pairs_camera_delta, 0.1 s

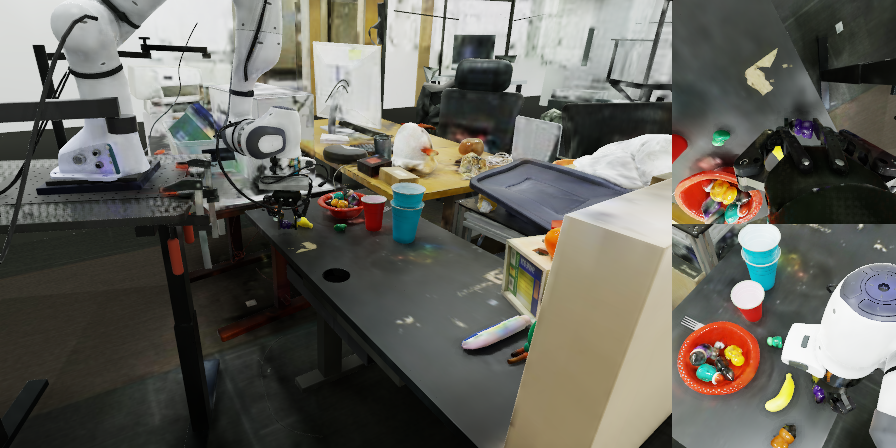R -145 5 1273, -2 91 41, -100 -4 4, 46. Camera 548, 1 -91 -40

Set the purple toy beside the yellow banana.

position x=+9 y=+8 z=+6 rotation rx=-0.4 ry=+0.8 rz=-0.3 grip=-40
